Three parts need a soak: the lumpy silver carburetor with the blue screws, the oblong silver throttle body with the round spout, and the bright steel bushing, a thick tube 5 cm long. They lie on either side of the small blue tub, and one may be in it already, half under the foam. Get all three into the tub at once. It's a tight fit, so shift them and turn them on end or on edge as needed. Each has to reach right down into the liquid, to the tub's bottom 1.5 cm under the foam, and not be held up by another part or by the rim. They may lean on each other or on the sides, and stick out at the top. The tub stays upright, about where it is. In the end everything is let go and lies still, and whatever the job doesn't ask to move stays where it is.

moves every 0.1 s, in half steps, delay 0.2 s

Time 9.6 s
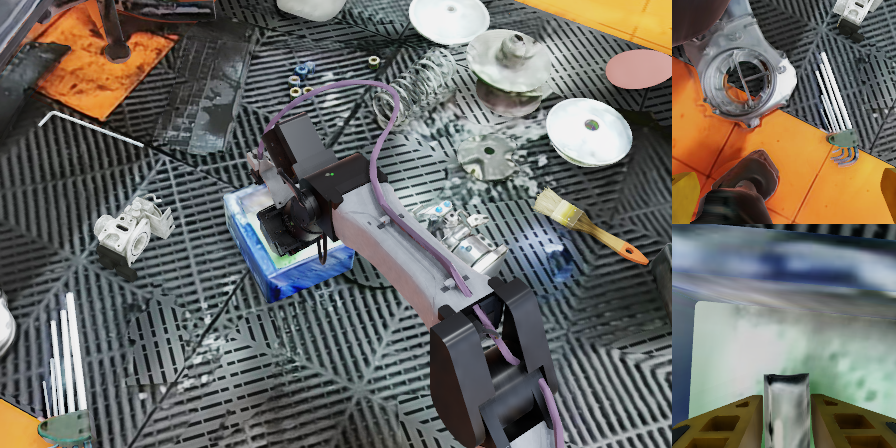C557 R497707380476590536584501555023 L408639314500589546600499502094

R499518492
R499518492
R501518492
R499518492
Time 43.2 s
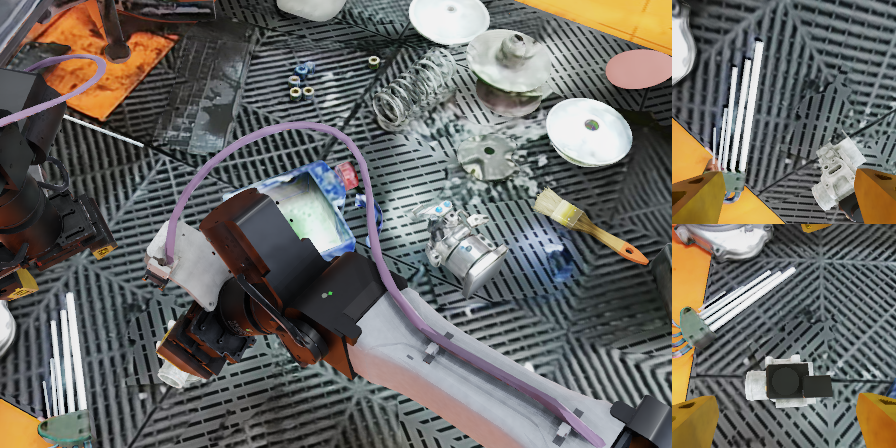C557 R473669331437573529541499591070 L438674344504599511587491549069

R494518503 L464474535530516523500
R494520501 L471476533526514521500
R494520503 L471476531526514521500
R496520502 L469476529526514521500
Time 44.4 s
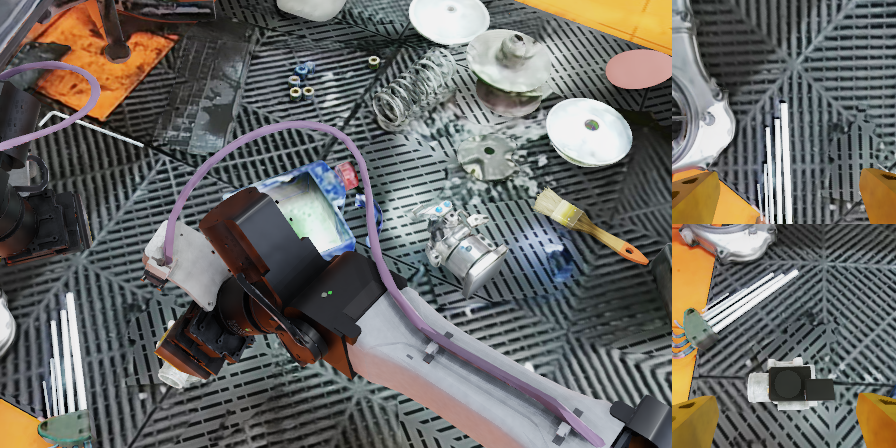C557 R472669331437572528540500592070 L430671349492595531596499528073

R500504504 L488478519515500508500
L488478519515500508500
R502498502 L488478517515500508500
L488480517515500508500
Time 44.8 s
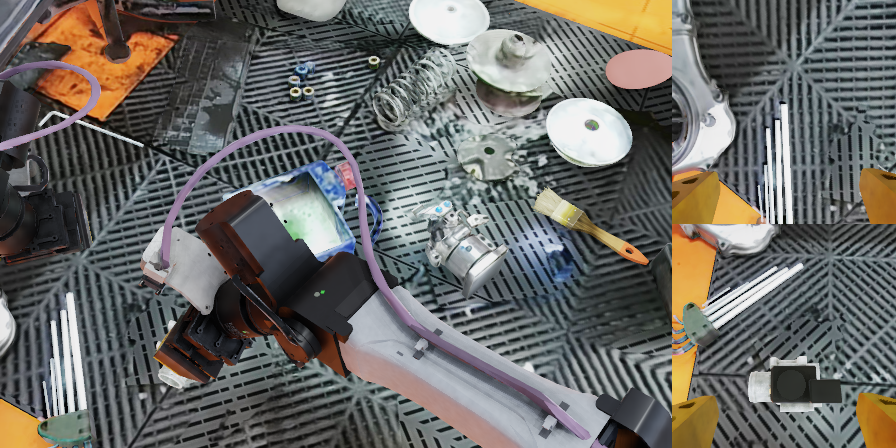C557 R472671331437573526539501592070 L430671349492594532596499528073

L488480517513500507500
L486480515513500507500
L486478515513500507500
L486478515513500507500
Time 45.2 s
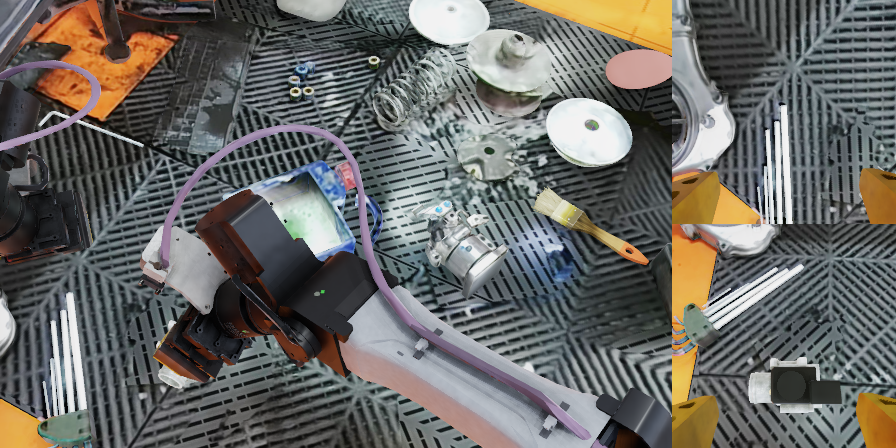C557 R472671331437573526539501592070 L430671350492594532596499528073

L488478515513500507500
L488478515513500507500
L488478515513500507500
R489526509 L488478515513500507500
R478552516500504500500 L488478515513500507500
R476560518 L489480513513498507500
R478572516 L491484509510498505500
R482568514498504496500 L495492506506498505500
R483560512 L498500504
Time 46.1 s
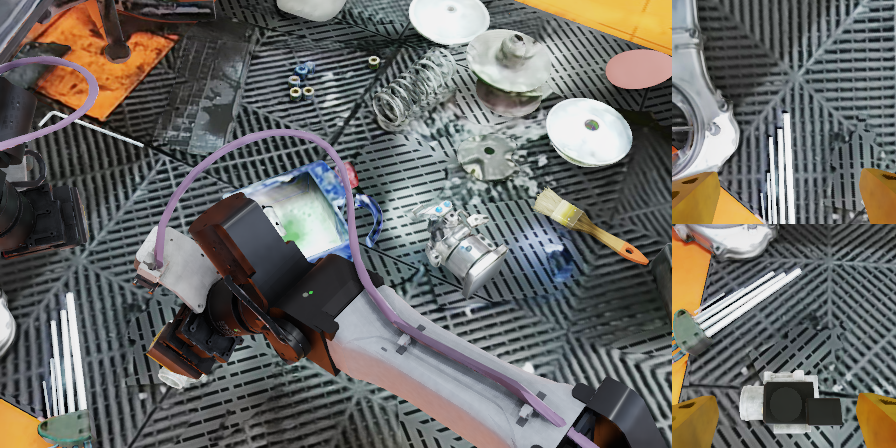C557 R469676333436572526539501592070 L429669351490593536596500528073

R487550509 L498502504
R487544505 L500502504
R490538501
R490540499498506498500
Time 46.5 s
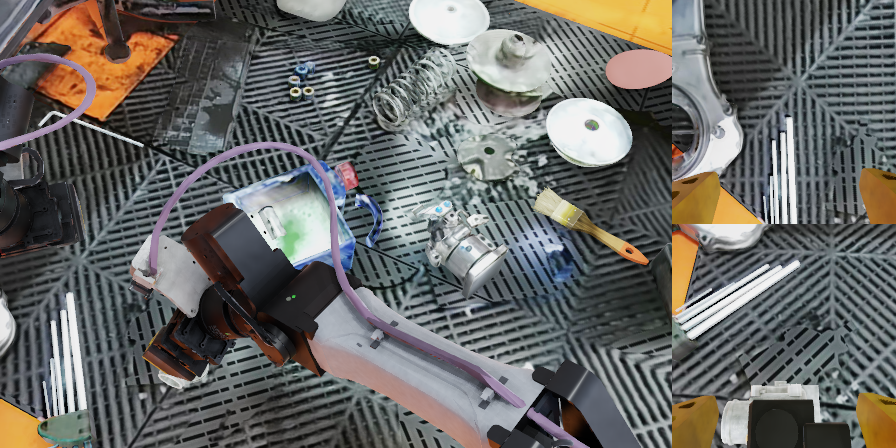C557 R466682335436572526539501592070 L428668351489592537596500528073

R492542497498506496500
R494542497498506496500 L502502502
R494542497496504496500
R496542500497504494500 L502504502
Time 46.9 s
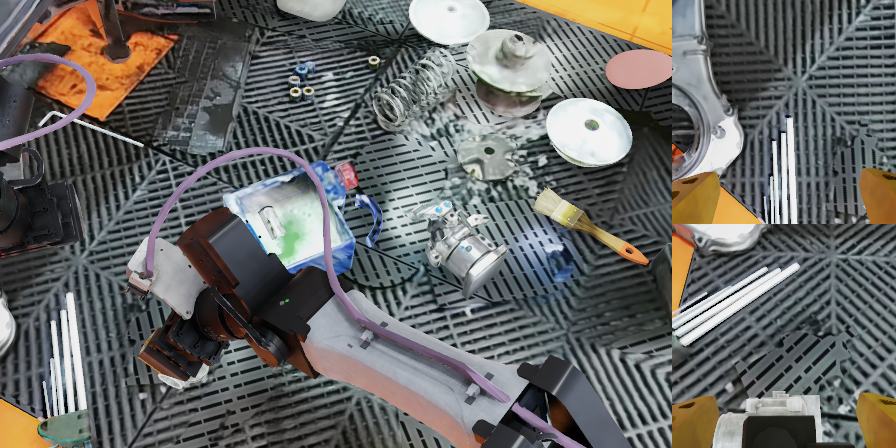C557 R464685336435571527539500592070 L428668351488592538596501528073

R498538498497504494500 L502504502
R498530496496504496500 L502504500
R498520496 L502504500
R498516496 L502504500
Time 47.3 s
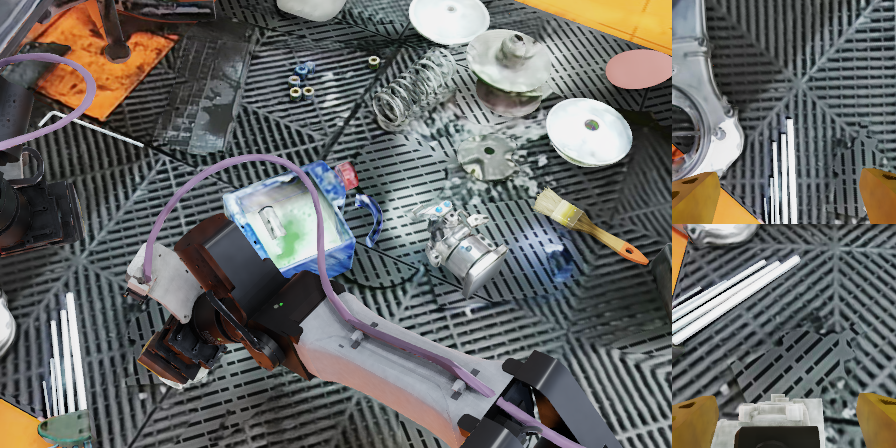C557 R464688337436572527539501592070 L428668352488592538596501528073

R501518494498504496500 L502504500
R501518494498504496500 L502504500
R503520494498504496500 L502504500
R502518496498504496500 L502504500
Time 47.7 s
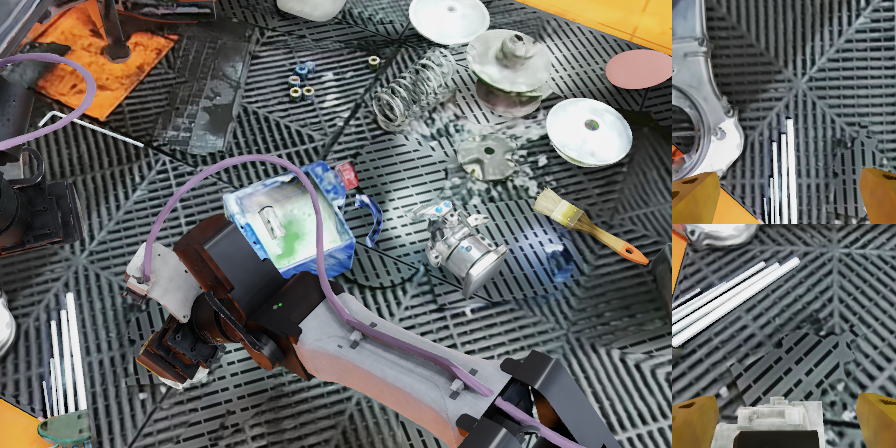C557 R463688337436572527539500592070 L428668352488592538596501528073

R504520496496504496500 L502504500
R505518494496504496500 L500504500
R505518494496504496500 L500504500
R505518494498504496500 L500504500
R505518494498502496500 L502504498
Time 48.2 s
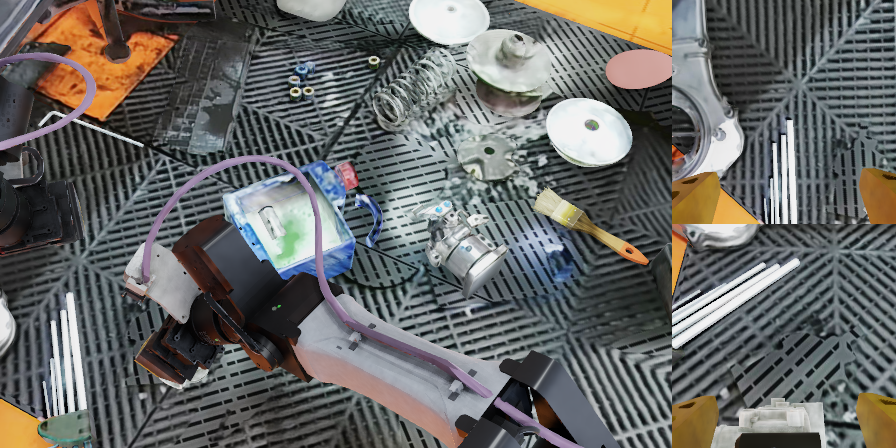C557 R463688337436572527540500592070 L428667352488592538596501528073

R505518494498502496500 L502504500
R503518494498502496500 L502504500
R503516494498502496500 L500504500
R503518494498502496500 L500504500
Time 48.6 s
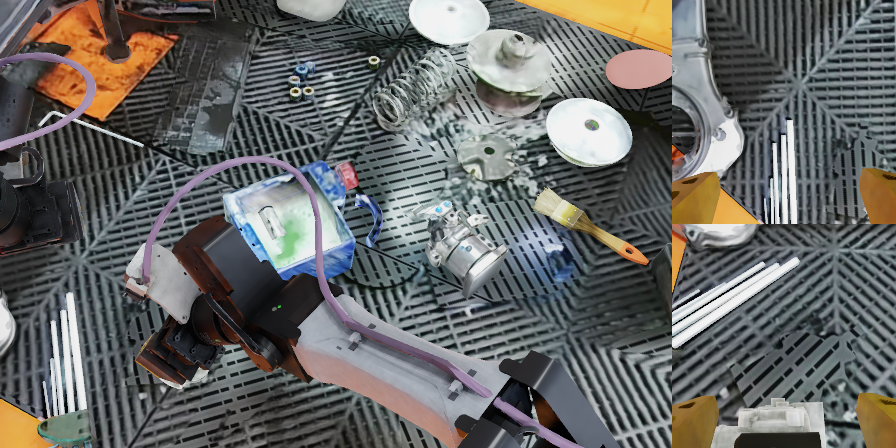C557 R463688337436572528540500592070 L428667352488592538596501528073

R505518494499502494500 L500504500
R503518494498502496500 L502504500
R505518494499502494500 L502504500
R503522492496502496500 L500504500
R501528488496502496500 L500504500
R502532484496502496500 L500504500
R501532486497502494500 L500504500
R503526490499502494500 L500504500
R503520494 L500504500
R504518496 L502504500
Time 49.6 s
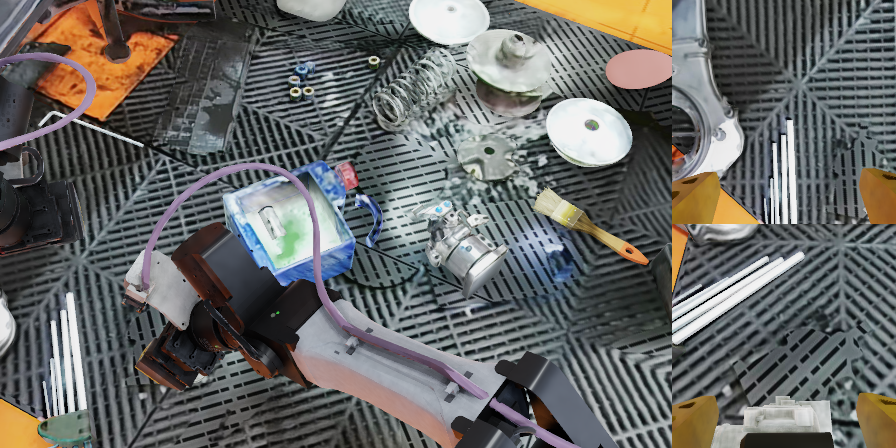C557 R463690335436572527539501592070 L428667352488592538596501528073

R504518496 L502504500
R505518494
R505518494 L500504500
R505518494 L500504500
R505518494
R505518494
R503516494 L500504500
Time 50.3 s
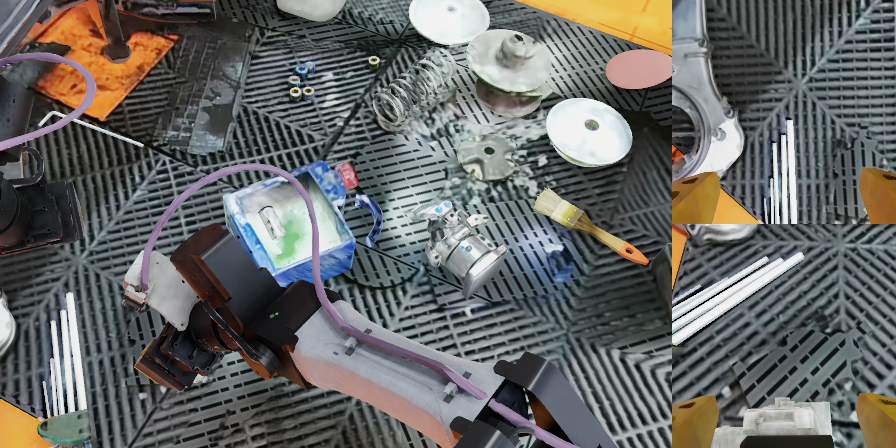C557 R463690336436572527540500592070 L428667352488592538596501528073

R502512496
R502508498
R502506500
R502504500
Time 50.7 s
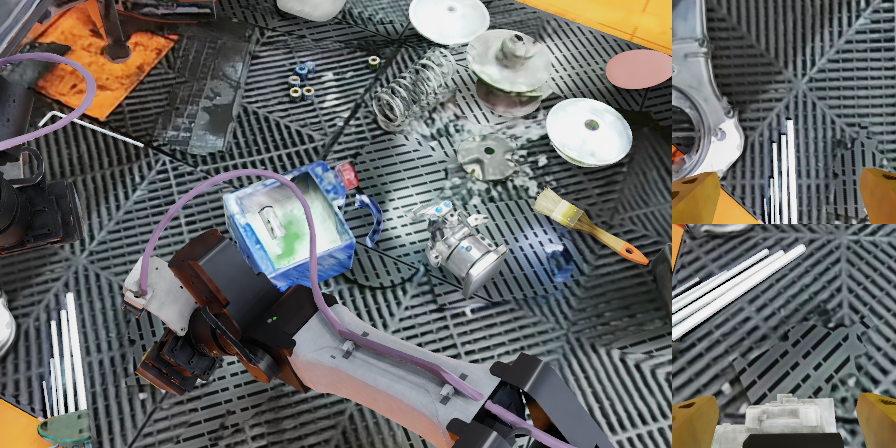C557 R463692335437573528540500592070 L428667352488592538596501528073

R502504500
R502504500
R502504500
R502504500
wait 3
R500502500498502500460
R500502500500502500460
R500500500500500500460
R500500500500500500460
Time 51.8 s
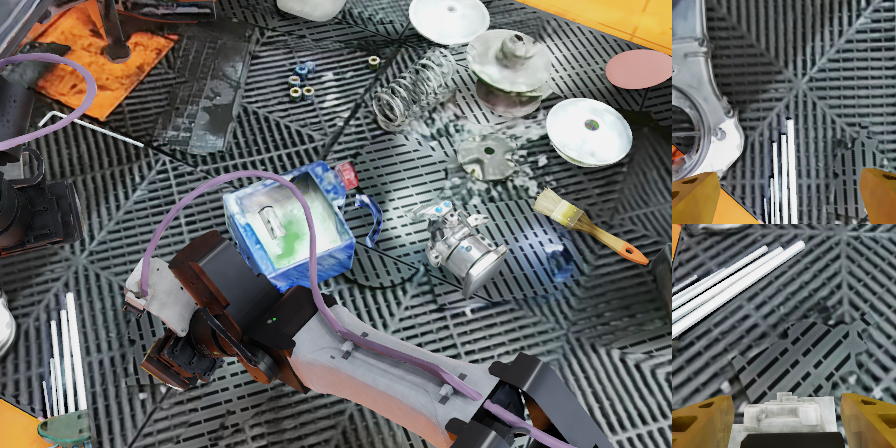C557 R463692335438573528541500591048 L428668352488592538596501529073

R500500500500500500460
R500500500500500500460
hold
hold
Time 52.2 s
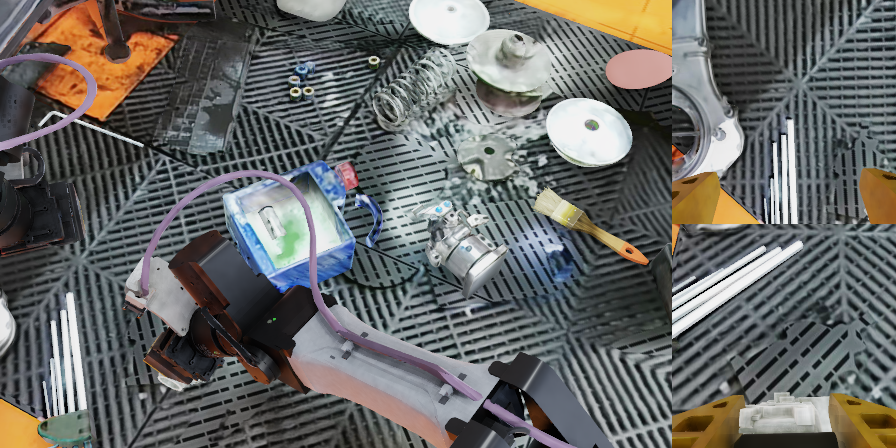C557 R463692335438573528541500591042 L428668352488592538596501528073

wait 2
R500454500
R500408498
R502364502
R497320508503500506490
R491336511509500513490
R513340527511512513490
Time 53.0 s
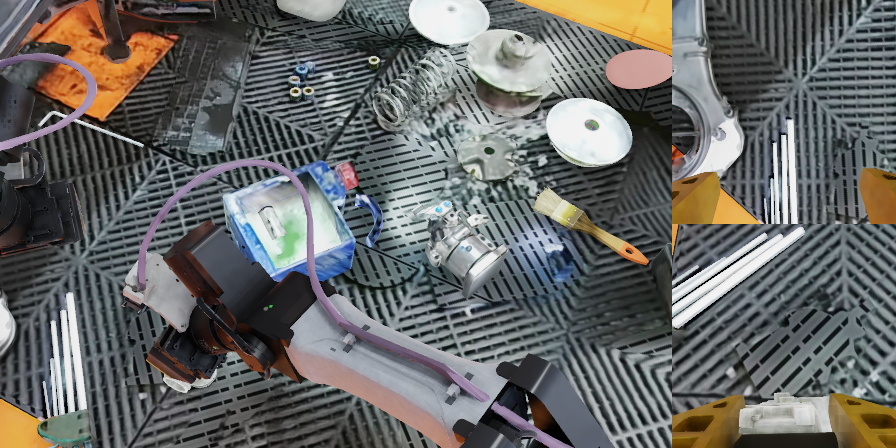C557 R465688334443578525542502591042 L428668352488592538596501529073

R540350540507522509490
R539366536507520509490
R545370557513526513490
R554396566513532513490
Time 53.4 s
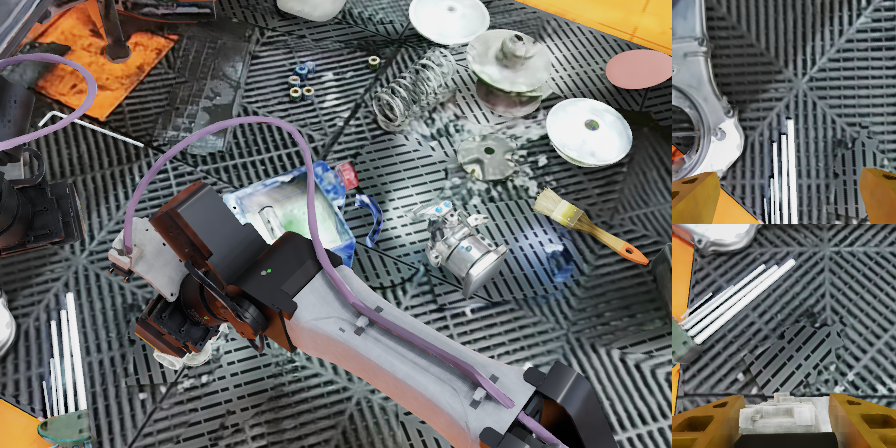C557 R466675336444579527545502589042 L428668352488592538596501529073

R560408562511534511490
R561404572513538513490
R560398580517540516490
R551398575518538518490
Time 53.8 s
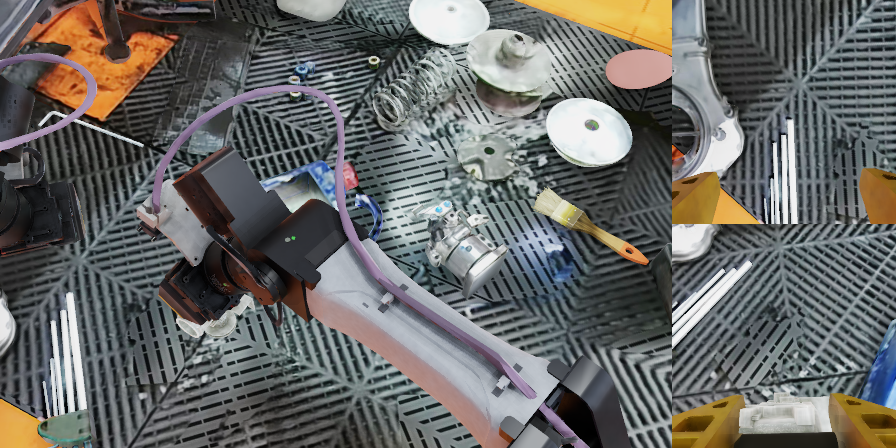C557 R473672344451581533558501582042 L428668352488592538596501529073

R555404578518538518490
R559412578519540516490
R553412574519538514490
R556416580519538514490
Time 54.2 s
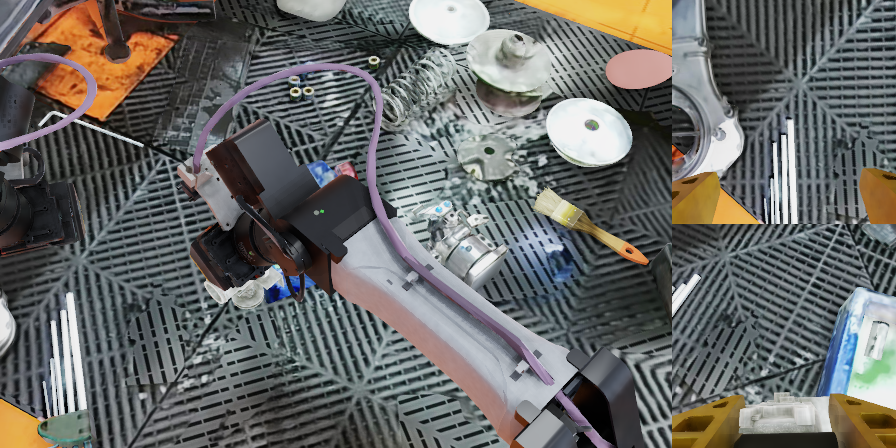C557 R482670353458580542571501570042 L428668352488592538596501529073

R558422584519540512490
R553432578517536512490
R551446571515530510490
R548454565515522508490
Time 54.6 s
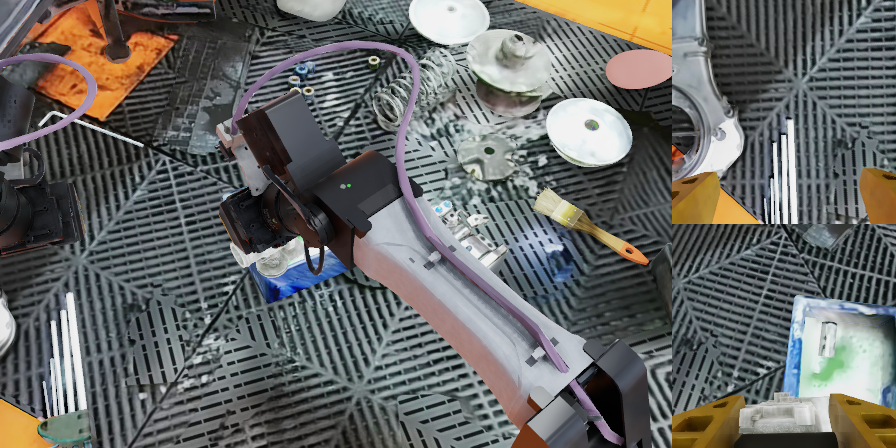C557 R491666363465579551583500556042 L428668352488592538596501529073

R531448547515512510490
R526444545517508510490
R520442544519504512490
R518444546519502512490
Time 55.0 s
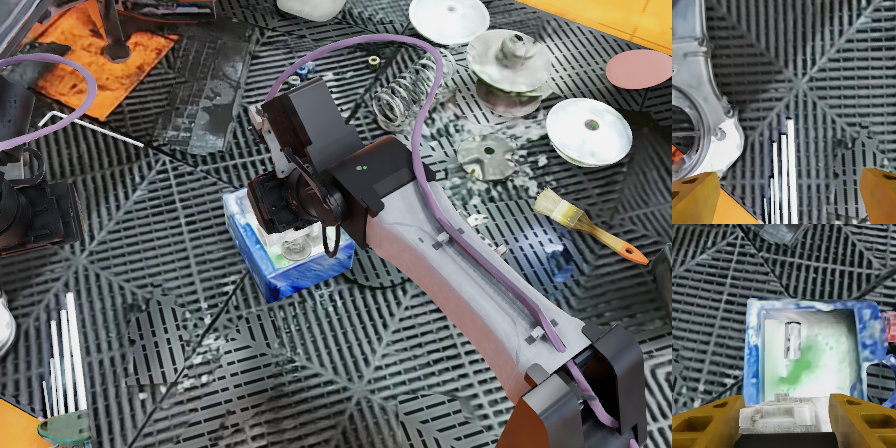C557 R498670369472580553588500547042 L428668352488592538596501529073

R518448546519502512490
R514450544519500510490
R506446537519498510490
R501446532519496510490
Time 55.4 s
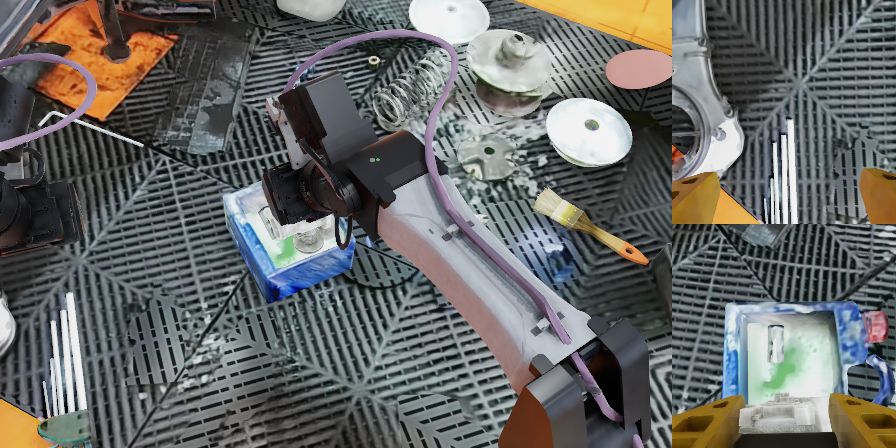C557 R502670373474580554590500544042 L428668352488592538596501529073

R501446532519496512490
R503448534519496512490
R506450537519498510490
R507452535517498510490
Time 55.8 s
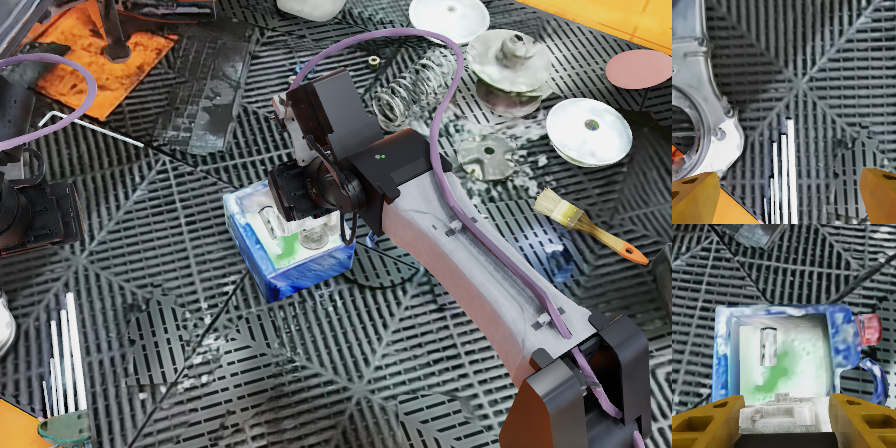C557 R503671374473580555590499544042 L428668352488592538596501529073

R503454528517498510490
R500450524517496510490
R496446522517496510490
R496442522517496510490
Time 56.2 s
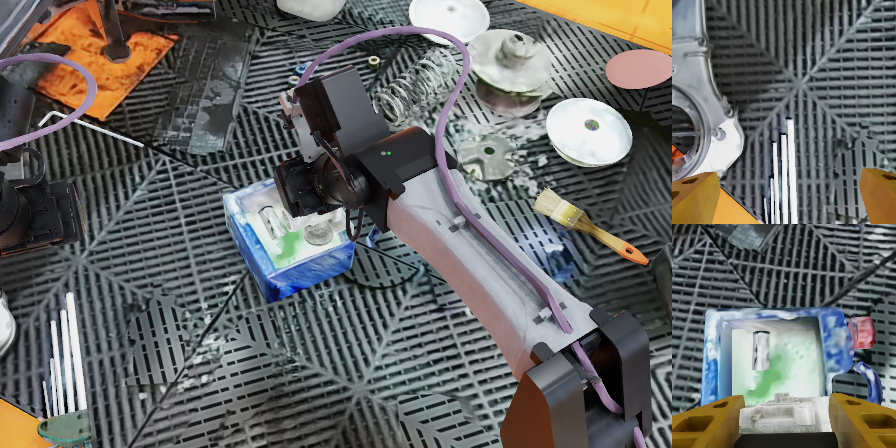C557 R504672376474579555590499544042 L428668352488592538596501529073

R496442524517496510490
R498440524517498510490
R498440524517498510490
R498440524517498510490
R498438524519498510490
